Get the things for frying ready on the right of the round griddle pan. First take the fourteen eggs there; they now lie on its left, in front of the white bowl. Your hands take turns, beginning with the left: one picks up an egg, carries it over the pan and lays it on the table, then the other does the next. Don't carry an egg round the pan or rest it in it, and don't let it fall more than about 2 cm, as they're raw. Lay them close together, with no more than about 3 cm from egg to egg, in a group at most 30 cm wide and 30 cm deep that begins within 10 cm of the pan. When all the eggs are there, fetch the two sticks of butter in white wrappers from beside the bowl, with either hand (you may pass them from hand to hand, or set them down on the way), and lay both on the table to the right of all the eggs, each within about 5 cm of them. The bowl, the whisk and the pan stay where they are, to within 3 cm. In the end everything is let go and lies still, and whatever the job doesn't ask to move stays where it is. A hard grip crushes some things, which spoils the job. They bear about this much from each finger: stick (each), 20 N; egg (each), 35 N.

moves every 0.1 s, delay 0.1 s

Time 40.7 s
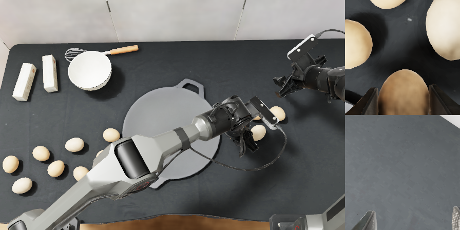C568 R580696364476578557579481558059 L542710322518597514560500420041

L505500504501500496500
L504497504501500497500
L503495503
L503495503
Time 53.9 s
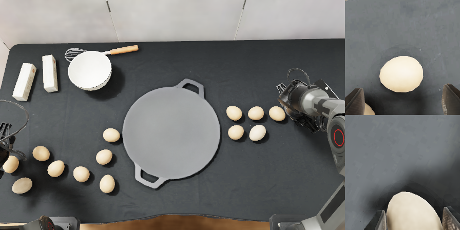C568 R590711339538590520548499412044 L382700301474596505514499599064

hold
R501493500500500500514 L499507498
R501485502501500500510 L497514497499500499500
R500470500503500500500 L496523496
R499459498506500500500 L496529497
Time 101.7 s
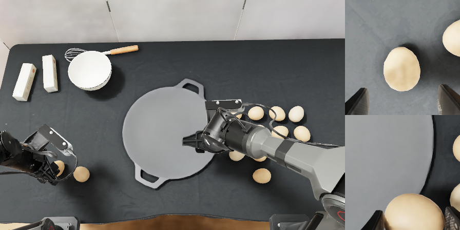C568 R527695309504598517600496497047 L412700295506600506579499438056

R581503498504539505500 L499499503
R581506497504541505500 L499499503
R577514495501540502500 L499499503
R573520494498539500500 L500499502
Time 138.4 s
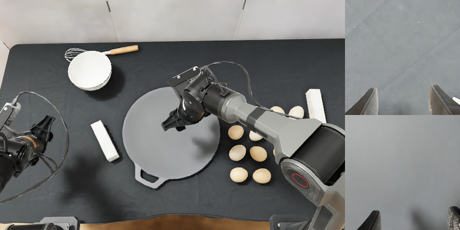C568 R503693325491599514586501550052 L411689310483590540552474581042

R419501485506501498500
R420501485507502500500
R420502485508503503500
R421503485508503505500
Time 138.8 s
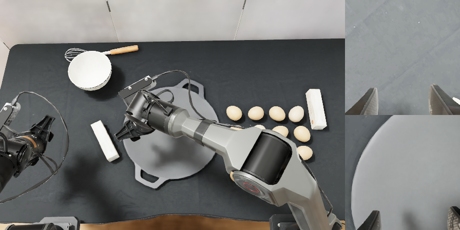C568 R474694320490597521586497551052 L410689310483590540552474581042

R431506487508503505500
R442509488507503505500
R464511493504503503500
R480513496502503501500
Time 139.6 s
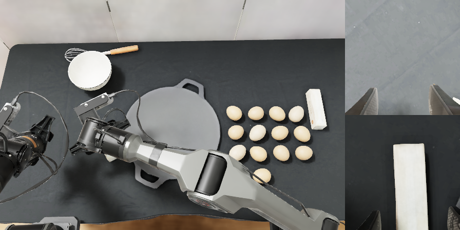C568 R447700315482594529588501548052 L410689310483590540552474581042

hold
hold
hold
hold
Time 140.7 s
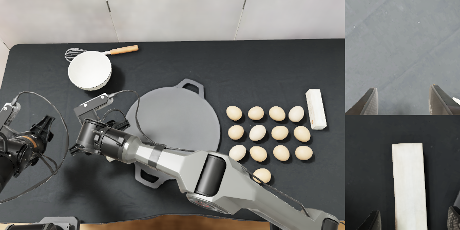C568 R447700315484594530588500548052 L410689310483590540552474581042

R497521509
R497527512
R499529510
R502530508500501500500
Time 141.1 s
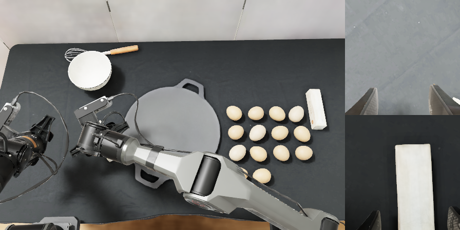C568 R446706316484594531587499548052 L410689310483590540552474581042

R502522506
R501515504
R501508504500500500495
R501505504500500500495
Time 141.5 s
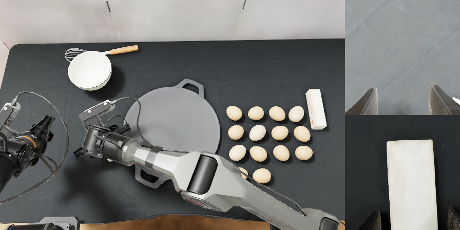C568 R446713317484594531588499548051 L410689310483590540552474581042

R500501502500500501494
R498497499500500501494
R498497500500500501494
R499497502500500501494
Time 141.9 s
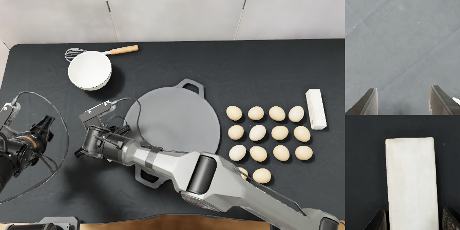C568 R446714317485594531588499548042 L410689310483590540552474581042

R499497501500500501494
R500497501500500501494
R500497501500500501494
R500497501500500500495
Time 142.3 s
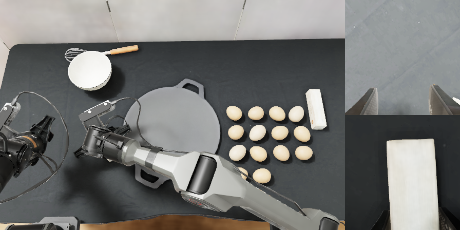C568 R446713317484594531588499548034 L410689310483590540552474581042

R500498501
R500498501
R500488503
R500479504500500502500
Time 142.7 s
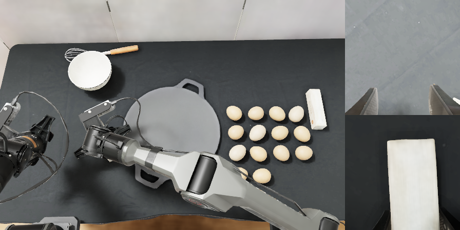C568 R446713317485594531588499548033 L410689310483590540552474581042

R506468503499499501500
R511459501499498500500
R531459497497496496500
R549465495495493493500
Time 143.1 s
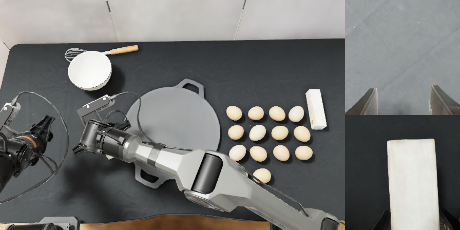C568 R448704317484594530587500549033 L410689310483590540552474581042

R569478493492491491500
R580487494490489491500
R585494494490489494500
R586498494489489497500
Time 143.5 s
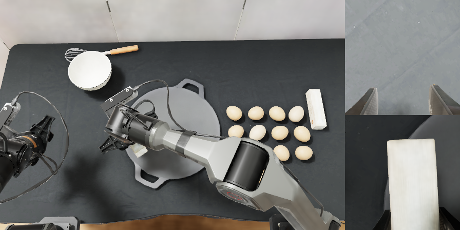C568 R472695314492598519582495557033 L410689310483590540552474581042

R584499493490490501500
R583500493491491504500
R582500493494494506500
R582501494496496508500
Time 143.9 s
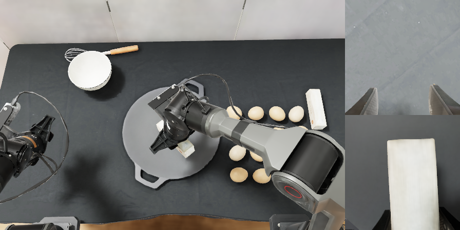C568 R502694312492600506577502564033 L410689310483590540552474581042

R582501494500501510500
R582501494503504511500
R582501495507509510500
R582501496510513508500
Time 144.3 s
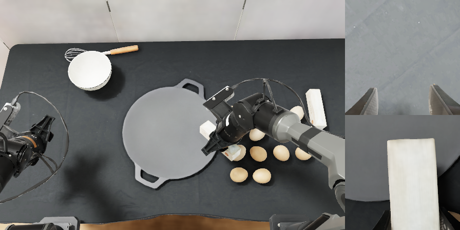C568 R532694310482598505578511562033 L410689310483590540552474581042

R583501497513518505500
R584501497515521503500
R585501497515525499500
R586501497515527496500
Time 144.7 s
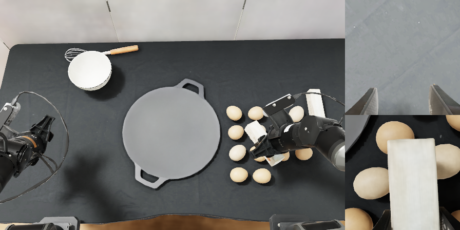C568 R561694308480595522589509544032 L410689310483590540552474581042

R587504497511528494500
R588507496508529493500
R581515496502525495500
R575524496497522498500
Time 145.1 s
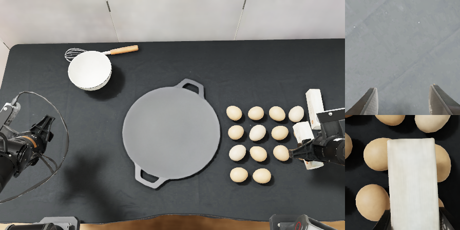C568 R590696307495593538599500512032 L410689310483590540552474581042

R550530496496513500500
R531531497498506500500
R514527498
R506525498
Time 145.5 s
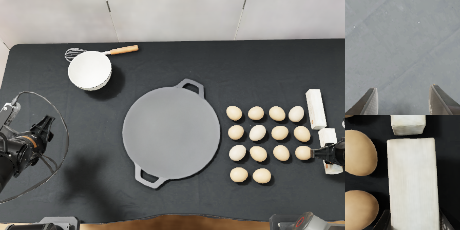C568 R605705306501594535600500497032 L410689310483590540552474581042

R502520497
R500517497
R499512499
R498509501499499501500
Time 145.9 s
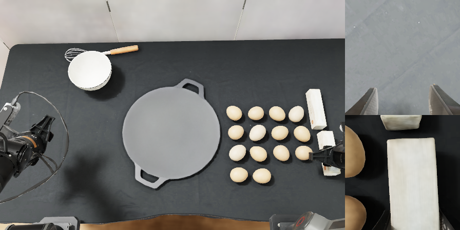C568 R606710306502593535600499497032 L410689310483590540552474581042

R498506501
R498505500
R499503500
R499503500
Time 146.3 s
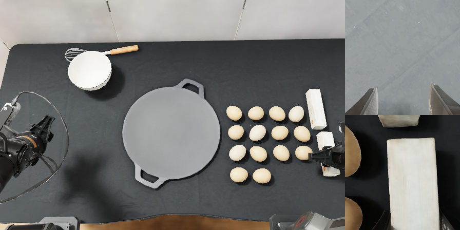C568 R607712306502594535600499497032 L410689310483590540552474581042

R499503500
R499502501
hold
hold
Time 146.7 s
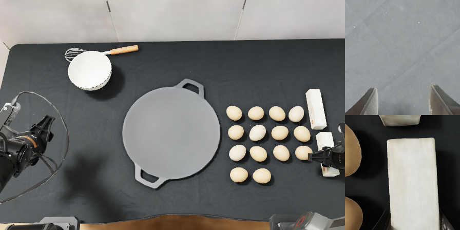C568 R607712306501594535600499498032 L410689310483590540552474581042

hold
hold
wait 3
R500497500501500500510
R500494501501500500510
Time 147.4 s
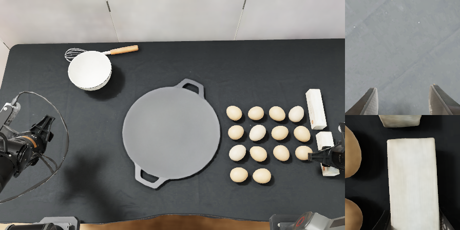C568 R607712306501594535600499498034 L410689310483590540552474581042

R500488502501500500506
R500483502
R498471499504500497500
R496462496507500495500
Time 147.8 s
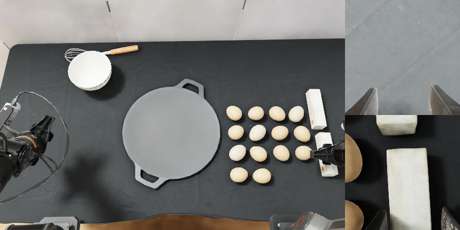C568 R607708307503593536600498497042 L410689310483590540552474581042

R490457492514499489500
R483457488519498484500
R476468484519496483500
R475478484517496484500
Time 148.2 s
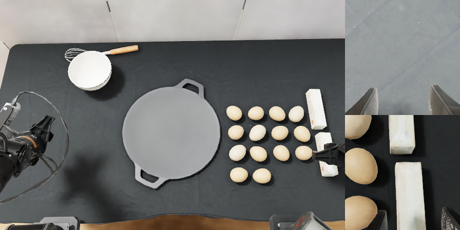C568 R604693306514584552599485498042 L410689310483590540552474581042

R480488487512496489500
R487494490507497493500
R494498494504499496500
R497500496
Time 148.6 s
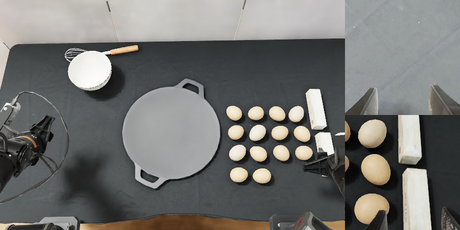C568 R598688302521574564596473499042 L410689310483590540552474581042

R498502497
R499502498
R499502497
R500502497
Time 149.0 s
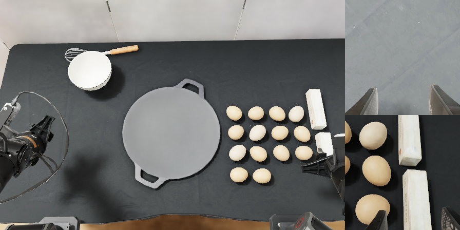C568 R598688302522573565596472499042 L410689310483590540552474581042

R500502498
R500502499
hold
hold
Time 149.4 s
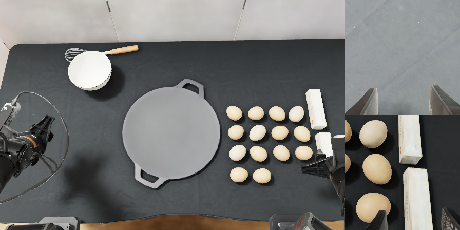C568 R597689302522573565596473498042 L410689310483590540552474581042

hold
hold
hold
hold
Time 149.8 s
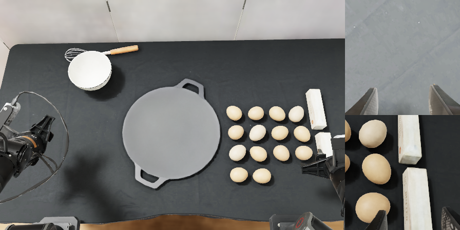C568 R598689302522573565596472498042 L410689310483590540552474581042

hold
hold
hold
hold
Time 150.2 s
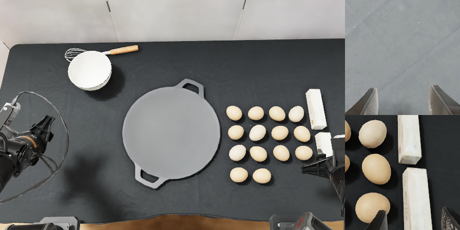C568 R598689302522573565596472498042 L410689310483590540552474581042

hold
hold
hold
hold
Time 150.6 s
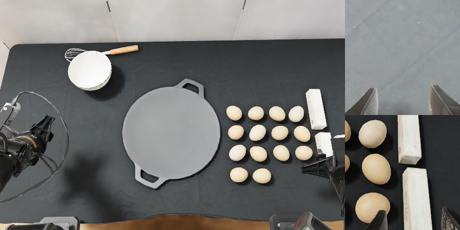C568 R598689302522573565596472498042 L410689310483590540552474581042

done
